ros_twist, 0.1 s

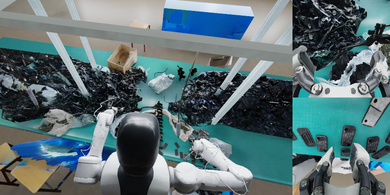R 233 -430 40, -1 1 -100, 1 -100 -1, 34. L 554 243 223, 79 -12 -60, -15 -99 0, 120. Camera -102 -49 1362, 56 3 -83, 7 -100 1

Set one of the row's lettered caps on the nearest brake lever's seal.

right_twist: {linear: {x: 0.016, y: -0.021, z: -0.013}, angular: {x: -0.01, y: -0.05, z: -0.40}}
right_gripper: {position: 0.033}
left_twist: {linear: {x: 0.000, y: 0.000, z: 0.000}, angular: {x: 0.00, y: 0.00, z: 0.00}}
left_gripper: {position: 0.120}
